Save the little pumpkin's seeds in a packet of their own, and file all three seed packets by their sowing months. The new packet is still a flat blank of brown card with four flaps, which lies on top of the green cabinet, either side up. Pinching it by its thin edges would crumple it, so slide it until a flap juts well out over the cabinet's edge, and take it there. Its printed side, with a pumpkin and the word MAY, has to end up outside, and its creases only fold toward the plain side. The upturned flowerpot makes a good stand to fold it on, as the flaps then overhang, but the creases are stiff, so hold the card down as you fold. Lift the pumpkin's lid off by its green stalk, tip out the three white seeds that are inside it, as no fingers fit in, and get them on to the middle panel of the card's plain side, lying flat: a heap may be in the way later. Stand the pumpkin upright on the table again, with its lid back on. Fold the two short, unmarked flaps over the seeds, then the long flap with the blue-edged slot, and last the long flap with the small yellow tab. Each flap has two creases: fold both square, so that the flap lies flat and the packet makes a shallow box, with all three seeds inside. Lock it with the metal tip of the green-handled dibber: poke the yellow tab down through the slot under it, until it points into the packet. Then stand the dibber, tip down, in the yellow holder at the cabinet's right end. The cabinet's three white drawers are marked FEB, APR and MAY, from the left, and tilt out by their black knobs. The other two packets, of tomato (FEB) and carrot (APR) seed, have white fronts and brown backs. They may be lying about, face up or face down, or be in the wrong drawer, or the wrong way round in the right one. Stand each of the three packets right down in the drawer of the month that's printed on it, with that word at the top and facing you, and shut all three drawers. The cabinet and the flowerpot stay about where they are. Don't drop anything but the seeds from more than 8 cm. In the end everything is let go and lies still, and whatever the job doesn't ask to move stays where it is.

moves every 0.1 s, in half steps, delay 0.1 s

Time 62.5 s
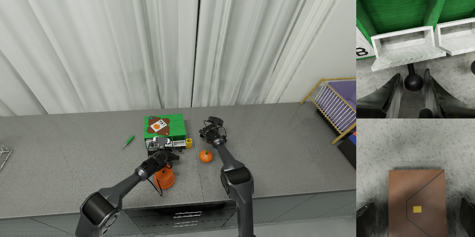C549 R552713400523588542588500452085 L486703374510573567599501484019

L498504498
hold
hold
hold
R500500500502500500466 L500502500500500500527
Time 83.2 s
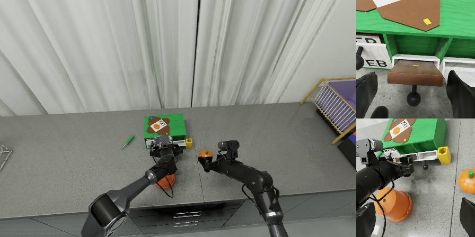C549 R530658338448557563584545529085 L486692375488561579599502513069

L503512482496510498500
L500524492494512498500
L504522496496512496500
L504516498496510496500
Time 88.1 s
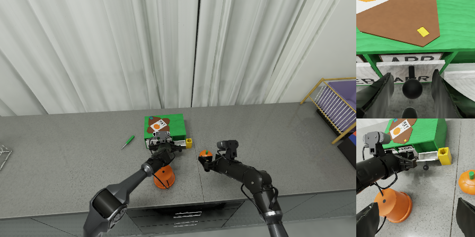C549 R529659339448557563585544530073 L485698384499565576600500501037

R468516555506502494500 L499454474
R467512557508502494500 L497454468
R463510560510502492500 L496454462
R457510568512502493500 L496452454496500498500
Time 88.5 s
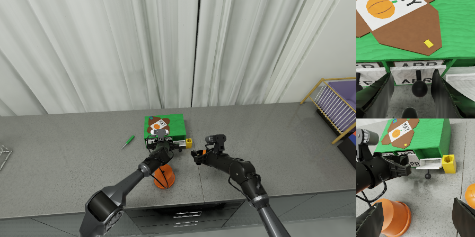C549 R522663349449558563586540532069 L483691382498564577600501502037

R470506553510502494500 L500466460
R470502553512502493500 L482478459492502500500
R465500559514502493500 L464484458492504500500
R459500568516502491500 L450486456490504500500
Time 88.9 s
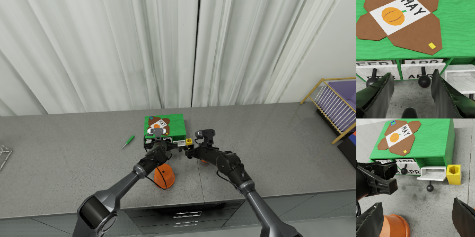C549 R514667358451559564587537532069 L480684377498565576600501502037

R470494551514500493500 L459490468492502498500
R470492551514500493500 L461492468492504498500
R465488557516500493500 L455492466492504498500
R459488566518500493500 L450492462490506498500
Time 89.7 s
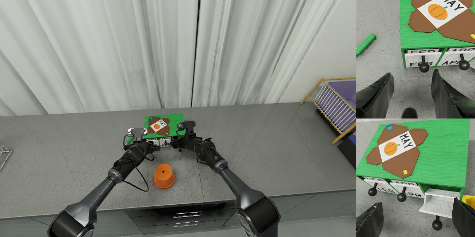C549 R500677377456561566590528535069 L462677369499570571600501500037

R472470547520500495500 L467498473492504496500
R472466547522498495500 L467500473492504496500
R466460555522498495500 L461502470490504496500
R461458558524498495500 L459500468488506495500
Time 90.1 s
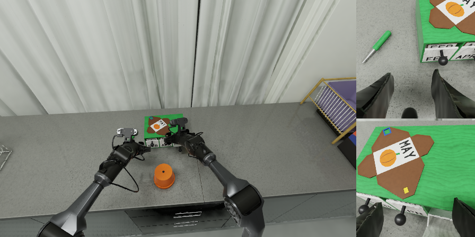C549 R493681386458561567591523536069 L452674365499572570600501499037

R472454545522498495500 L471504475490506496500
R480452535520498495500 L495510484492504494500
R485446529520498497500 L510516492494502494500
R487440525520500497500 L518518497496502494500
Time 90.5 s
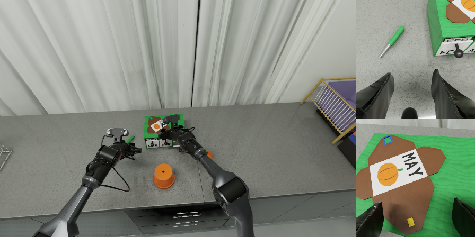C549 R486685395459560569591519538069 L445671361500574567600502498037

R491438522518500497500 L520518497496502494500
R493438516518500499500 L520518499496502492500
R497438512516500499500 L520518499496502492500
R500440508516500499500 L518514499498502494500
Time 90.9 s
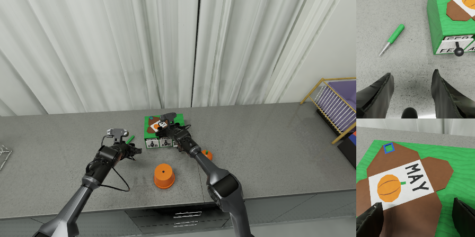C549 R483686399460559570591516538069 L445672361500575566600501498037

R502440508516500499500 L514508503
R502442508514500499500 L512504505
R502442508514500499500 L508502504
R506442502514500499500 L504502502
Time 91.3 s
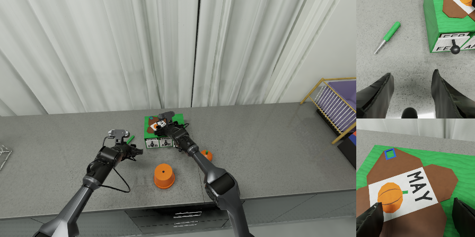C549 R481686402460558571591515539069 L446673360502575566600500497037

R510442496512500499500 L502504502
R512442495512500499500 L500504500
R512442493512500499500
R510442492512500499500
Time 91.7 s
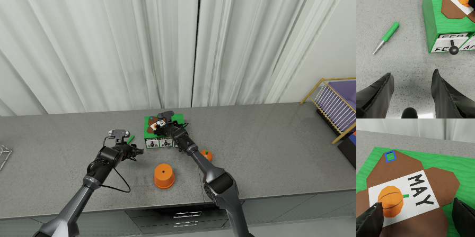C549 R480686403460557571591515539069 L447673361502575566600499497037

R512442493512500499500
R510444494512500501500
R508448494510500502500
R506460496508500502500
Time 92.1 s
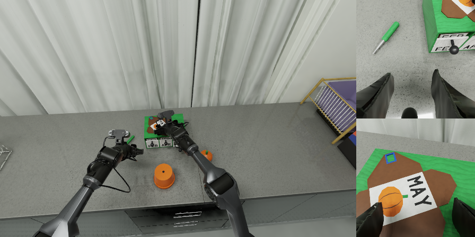C549 R481683402461557573591513539069 L447673361502575566600499497037

R502480500
R500494502
hold
hold
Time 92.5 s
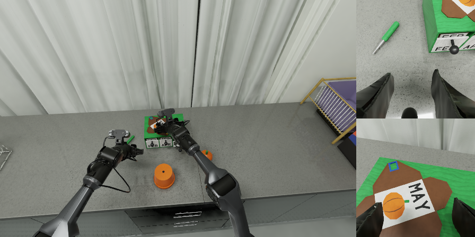C549 R481679402461554574591512540069 L447674361502575566600499497037

R500510502 L500474508510510510500
R500522504 L499450516521518521500
R498530506 L497430522529526529500
R500530506 L495414526535528532500
R500538504 L495416524537530532500
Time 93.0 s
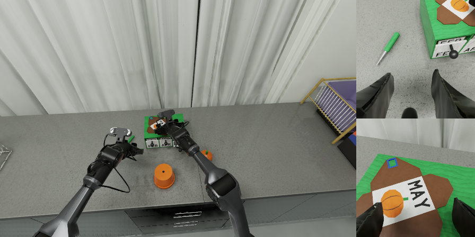C549 R481682402460554574591512540069 L447670363502570571599509489037

R502546502 L495424524539530534500
R502546500 L495440524539530534500
R502538498 L493456524537528534500
R496538496 L493472524537528534500
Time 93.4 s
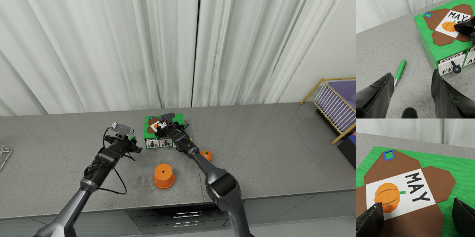C549 R481687402460553575591512540069 L448662366505557582593528474037

R490544494 L491480524539528534500
R484548493492500498500 L493486524539528532500
R478552491492500498500 L495490524541530532500
R472550491490500498500 L497494522541530532500
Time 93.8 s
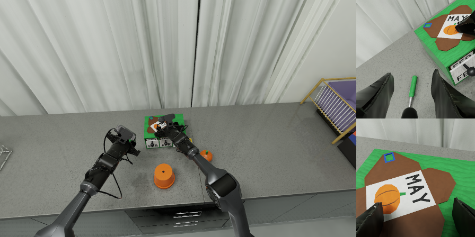C549 R481686402460550577591512540069 L447664370510545589581549466037

R466548490490500498500 L499496522541530530500
R462548492490500496500 L499502522541530530500
R462550492488502495500 L501510524539528530500
R464550492488502495500 L501516526537528530500
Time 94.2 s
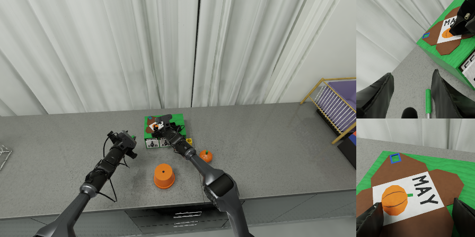C549 R477686402459549577591512541069 L447668373520530593564568464037

R466550492488502495500 L499516526537528528500
R468550493488502495500 L499514524537528526500
R468550493488502493500 L501512522539528526500
R468546493488502493500 L499512522539528526500
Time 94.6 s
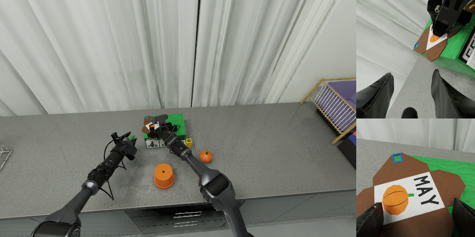C549 R472686402459549577591513540069 L447676376532520593544584467037

R470542493488500493500 L497510522539528526500
R476534495488500493500 L495510522539526524500
R480526497488502493500 L495508522539526524500
R486526495490502496500 L495490516531516513500
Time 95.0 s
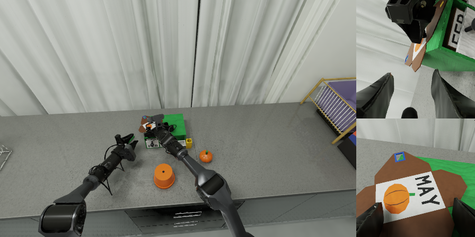C549 R468686402459550577591512540069 L447685379546512588523594475037

R490528494490500496500 L493482516530514511500
R494528496492500496500 L489480518530512511500
R494528496492500496500 L489482518530512511500
R496528496492500496500 L487476513522506505500
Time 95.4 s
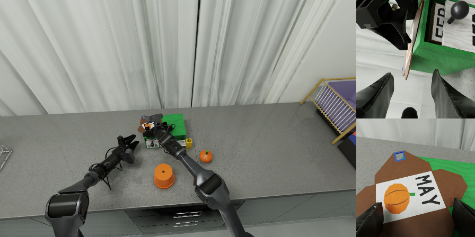C549 R467686402460551576591512540069 L448690381556508583510598484037

R496528494494500496500 L487474511520504503500
R496526496494500498500 L487472513520504503500
R496526496494500498500 L487474515522506503500
R496524496494500498500 L487476515522506505500
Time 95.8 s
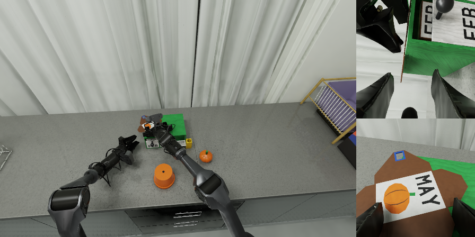C549 R467686402460551576591512540069 L448692382561506579503599490037

R496522496 L487476515522506505500
R498522496 L485472513518502501500
R498520496 L486466509514498497500
R498520496 L486462507512496493500
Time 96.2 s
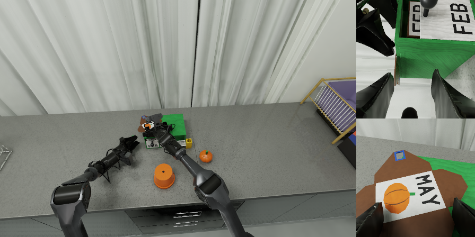C549 R467687402460551576591511540069 L448695383566505575497600496037

R498518496 L486460507510494492500
R498518496 L486458509510494492500
R498520496 L486458509510494492500
R498518496 L486462507508494492500
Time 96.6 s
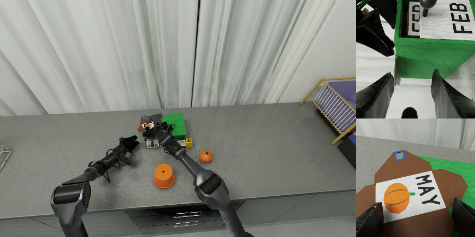C549 R467687402460551576591511540069 L447694384566504575497600497037

R498518496 L490468504506496494500
R498518496 L496474500506498496500
R498520496 L502482498
R498520496 L504490498
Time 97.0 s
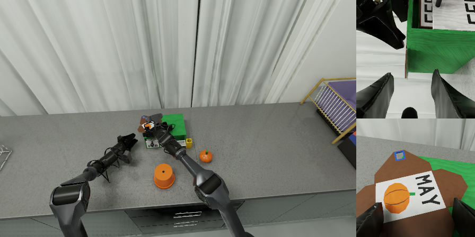C549 R467687402460551576591511540069 L446691385563501577499600499037

R498518496 L504494496
R498520496 L504496496
R498520496 L504496496
R498518496 L504496496
R498520496 L504496496
R498520496 L504496496
R498518496 L502498498
R498518496 L502498498
R498520496 L502498498
R498520496 L504498498
R498518496 L504496498
R498518496 L502498498
R498520496
R498518496 L502496498
R498518496 L502496498
R500508498494502502500 L508496508
R504496498492506508500 L513494519
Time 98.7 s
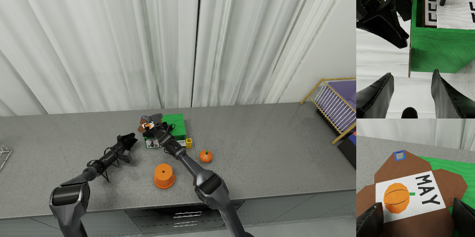C549 R467687402460551576591511540069 L445690385563501578499600500037

R508488500489508512500 L517492527
R510478502489510514500 L519498531498500496500
R510472502493508512500 L519504533
R512464503500506508500 L516508535494496498500
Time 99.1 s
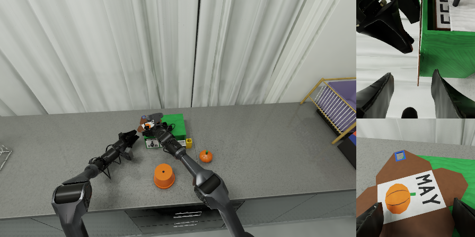C549 R466686401460554574591518537069 L448688388565497576500600504037

R512454505510504508500 L516510537494494500500
R510442504517502513500 L514512539492494502500
R536436496516502509500 L507518532490492504500
R565426489514502503500 L497524526488490505500
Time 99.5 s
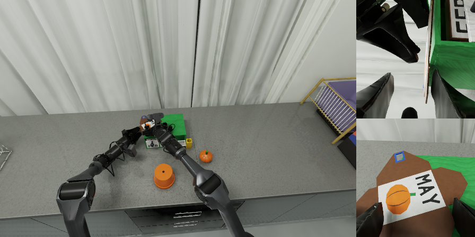C549 R467686401460553575591521535069 L453685391567493574503600506037

R577422485512502499500 L489530522486488507500
R591412490512504499500 L487530521486488507500
R594402492514502501500 L485532521486488507500
R589402490514502501500 L485530523486488507500
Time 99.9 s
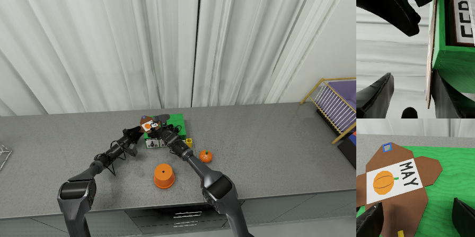C549 R476683396462556574592518533069 L453685391567492574504600507037

R589406488514502501500 L485532521488488507500
R591412488512502499500 L485532519488488507500
R589420488512502497500 L485530517490488508500
R593424486510502496500 L487524513492490508500
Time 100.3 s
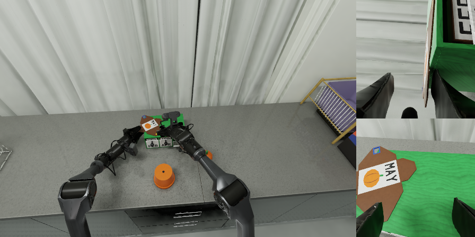C549 R489675393464557574593517533069 L453686393566494575504600504037

R591428486510504496500 L492516508494494506500
R587432488510504496500 L496508504
R564440495510502498500
R554446496510502498500
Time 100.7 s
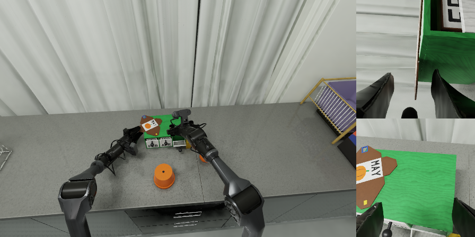C549 R501669389466559574594514532069 L452688394563499578501600501037

R550452496510502498500
R550454496510502498500
R546456500510502500500
R540458502510502500500
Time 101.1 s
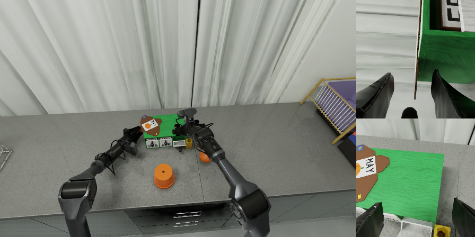C549 R507666388467560573594513532069 L452688394563499578501600501037

R536460504510502500500
R534462504508504500500
R532462503508504500500
R532462503510504500500
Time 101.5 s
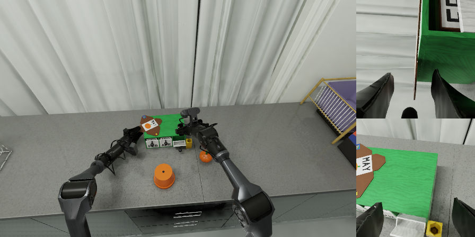C549 R510665387468560573594512532069 L452689394563499578501600501037

R530460503512502501500
R526464505512502503500
R520468507510502502500
R516470509510502502500
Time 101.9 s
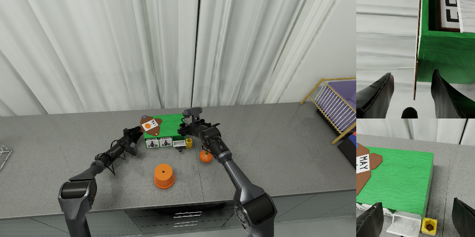C549 R512664386468561573594511532069 L452689394563499578501600501037

R516470511510502502500
R516470511510502502500
R516470511510502502500
R512470509510502502500
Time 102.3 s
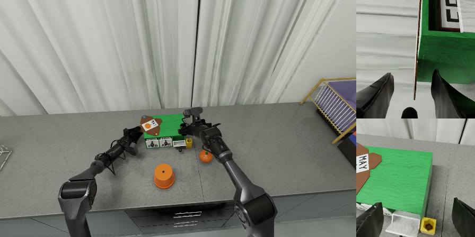C549 R513664386468561573594511532069 L452689394563499578501600501037

R506474506508502502500
R502480506508502502500
R500488504
R502494502
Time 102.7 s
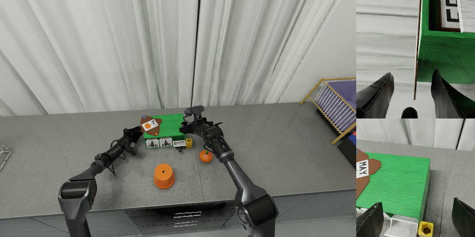C549 R514661387468558575594511532069 L452689394563499578501600501037

hold
hold
hold
hold
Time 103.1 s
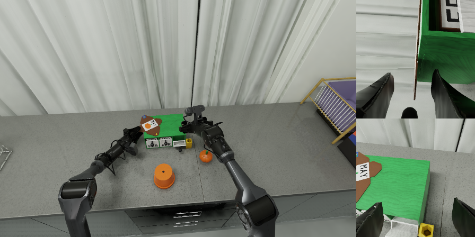C549 R514660387468557576594511531069 L452689394563499578501600501037

hold
hold
L500500500500500500464
L500500500500500500463
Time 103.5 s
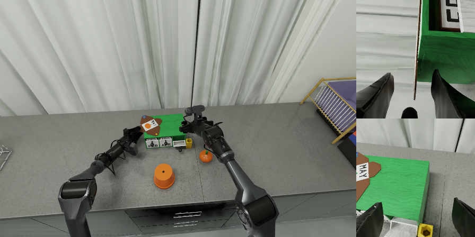C549 R514660387468557576594511531069 L452689394563499578501600501029

L500500500500500500479
hold
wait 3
L496474494
L490448490
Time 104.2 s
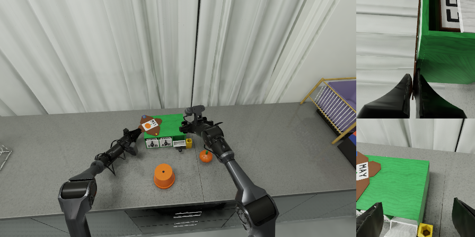C549 R514660387468557576594511531069 L452688394563499577501600501001

L497430480492500492500
L505426476487500481500
L513446475477500471500
L519470473472500463500
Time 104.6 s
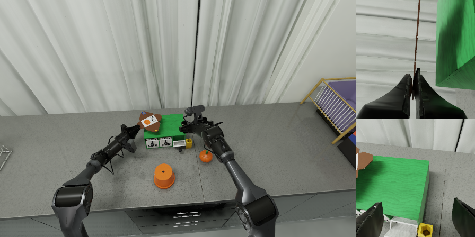C549 R514660387468557576594511531069 L453676391564497577507600498001

L527488471466502460500
L529492473466502458500
L525490473466500458500
L525488473466500458500
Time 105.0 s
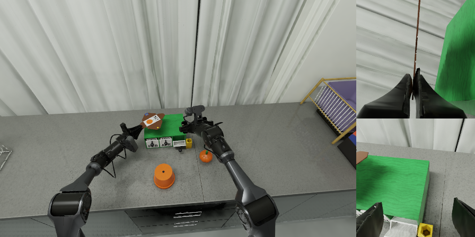C549 R514660387468557576594511531069 L458670386565496576527595482001

L523490471464500458500
L523492471464502458500
L521496471464502458500
L521498471466502458500
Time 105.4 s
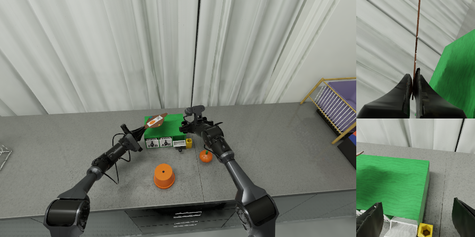C549 R514660387468557576594511531069 L463666380565495576547581466001

L521498471466502458500
L521500469464502460500
L521502469464502460500
L519504469464504460500
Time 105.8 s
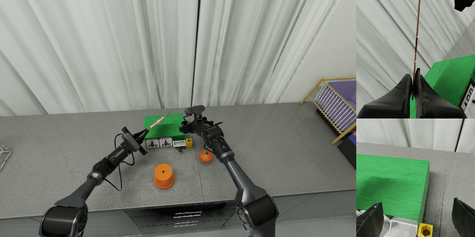C549 R514660387468557576594511531069 L467662374565493576563561452001

L517510469464504460500
L517512469464504462500
L517514469462504462500
L517516469462504462500
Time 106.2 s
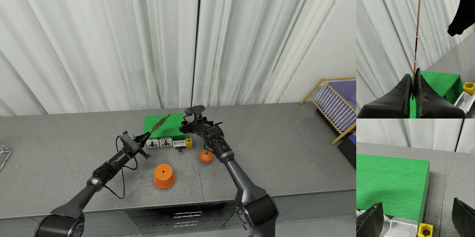C549 R514660387468557576594511531069 L470659368565492576573536442001

L517520471462504464500
L515524471462504464500
L515528471462504464500
L515530471459504466500
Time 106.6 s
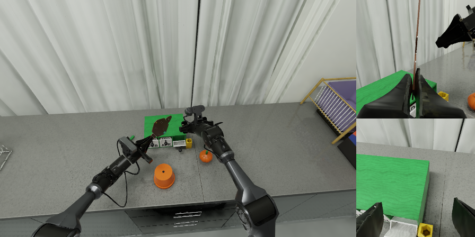C549 R514660387468557576594511531069 L472658362565493576576508436001

L515532471459504466500
L515534471459504468500
L515538469459504468500
L515542471459504468500
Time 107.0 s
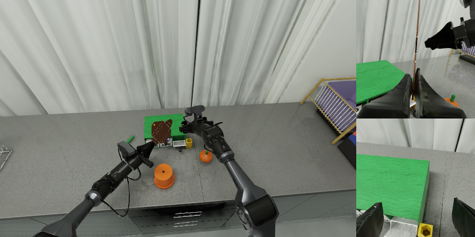C549 R514660387468557576594511531069 L474659356565494576574479436001

L515544471459504468500
L515546471459504470500
L513548469459504470500
L513550469459504472500
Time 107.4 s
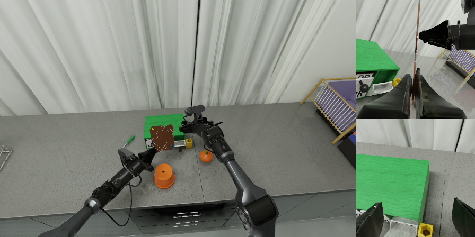C549 R514660387468557576594511531069 L476663350565497576566451442001

L511550468457504472500
L511550468457504472500
L512552466457504472500
L512552466459504472500
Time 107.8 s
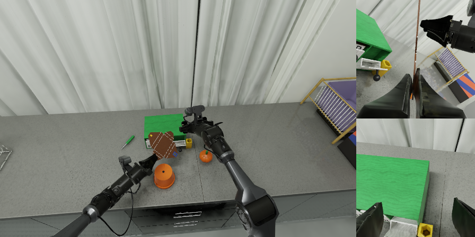C549 R514660387468557576594511531069 L477667344565501576553428455001

L510554466459504474500
L510554466457502474500
L508554464457502474500
L508556464457502474500
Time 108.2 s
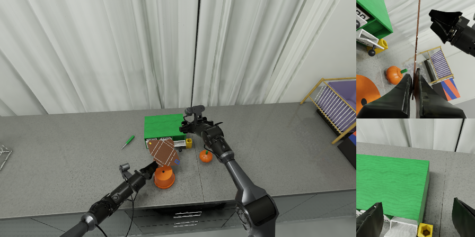C549 R514660387468557576594511531069 L477671338566505575538412473001

L508558464457502476500
L508558464457502476500
L506562464457500476500
L506564466457500478500
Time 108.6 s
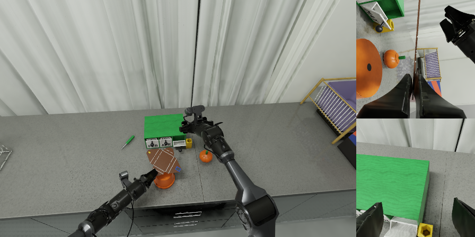C549 R514660387468557576594511531069 L477676332566510574521402494001

L505554478471502487500
L505556486480502495500
L506556492490504500500
L510554494494504502500
